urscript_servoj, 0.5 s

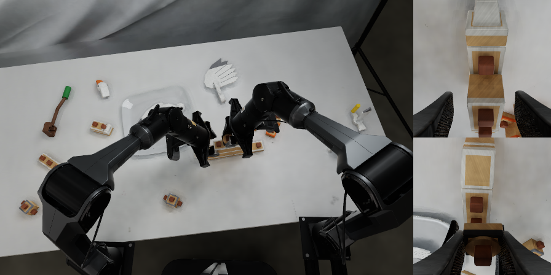R joints 27 99 -68 25 57 100, 278 -71 133, -1 40 -92, -100 -7 -2, 31. L joints -31 112 -73 -33 44 -109, 283 -24 85, 0 -47 -88, 100 4 -2, 51. Camera -20 -13 840, 40 1 -92, -11 -99 -6
servoj([0.4643, 1.7219, -1.1838, 0.4353, 0.9989, 1.7520]) # right
rq_move(177) # right
servoj([-0.5392, 1.9466, -1.2718, -0.5724, 0.7692, -1.8997]) # left
rq_move(124) # left

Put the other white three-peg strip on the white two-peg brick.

servoj([0.6161, 1.5953, -1.0757, 0.4728, 0.9052, 1.7167]) # right
rq_move(255) # right
servoj([-0.3757, 1.8402, -1.2223, -0.5417, 0.8536, -1.8693]) # left
rq_move(112) # left
